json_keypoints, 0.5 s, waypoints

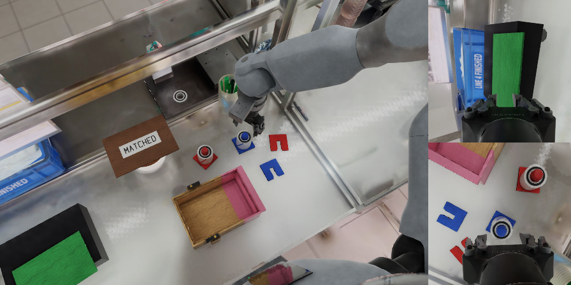R 478 -188 104, 0 0 -100, 86 51 0, 63. L 258 479 124, 84 29 -47, -46 -11 -88, 30. Camera 129 85 988, 37 -17 -91, -42 -91 0
{"right": {"points": [478.2, -187.5, 224.0, 442.7, -209.3, 104.0, 514.2, -166.6, 104.0]}, "left": {"points": [157.5, 444.1, 180.3, 246.4, 475.8, 102.1, 269.1, 481.5, 146.1]}}

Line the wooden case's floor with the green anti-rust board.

{"right": {"points": [477.3, -187.5, 224.7, 441.5, -209.5, 104.7, 513.5, -166.6, 104.7]}, "left": {"points": [138.1, 445.2, 148.3, 234.3, 480.4, 80.9, 252.6, 483.3, 126.8]}}
